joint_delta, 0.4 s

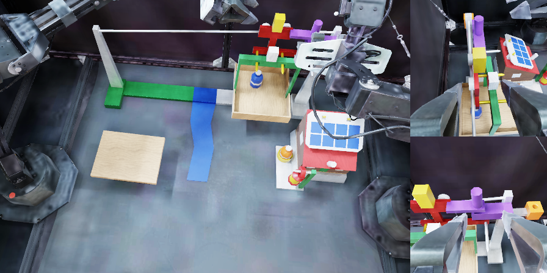R joints -10 -14 13 -66 82 87, 242 -183 363, 92 0 -40, 0 -100 -1, 37. L joints 46 16 -22 -52 54 59, 307 -37 353, -1 -90 -44, -100 0 2, 41. Camera -230 25 838, 44 2 -90, 9 -100 2

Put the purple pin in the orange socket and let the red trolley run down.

R498506503500498500501 L497498499498496501500
